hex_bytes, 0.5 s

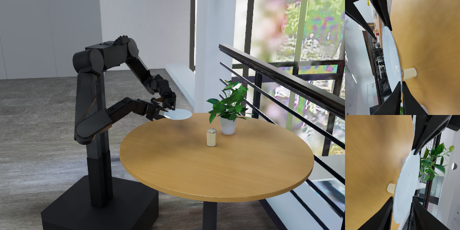R -39 631 1745, 78 41 47, 35 -91 21, 29. L 4 638 1845, 32 42 -85, -14 91 39, 3. Camera 797, 0 34 94, 100 0 0

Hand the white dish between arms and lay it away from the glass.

8268097627F680C80CA7C7F981F7FD800800800FFF
